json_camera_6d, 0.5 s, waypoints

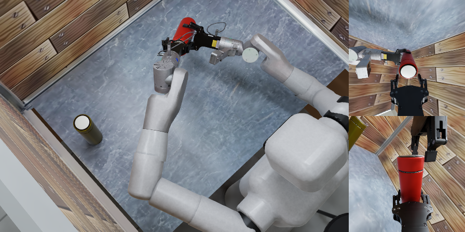R 40 -306 1412, -96 -25 9, 16 -80 -58, 66. L 15 -258 1297, 18 -56 81, -98 -8 16, 70. Camera 1508, 0 -29 -96
{"right": {"position": [0.040, -0.306, 1.412], "rotation": [-0.214, 0.541, -0.813, 0.156, -0.803, -0.575], "gripper": 0.066}, "left": {"position": [0.015, -0.258, 1.297], "rotation": [0.026, 0.825, 0.565, -0.983, -0.081, 0.162], "gripper": 0.070}}

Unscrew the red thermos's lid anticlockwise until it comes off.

{"right": {"position": [0.040, -0.306, 1.412], "rotation": [-0.214, 0.541, -0.813, 0.156, -0.803, -0.575], "gripper": 0.025}, "left": {"position": [0.018, -0.247, 1.327], "rotation": [0.028, 0.827, 0.561, -0.983, -0.079, 0.166], "gripper": 0.070}}
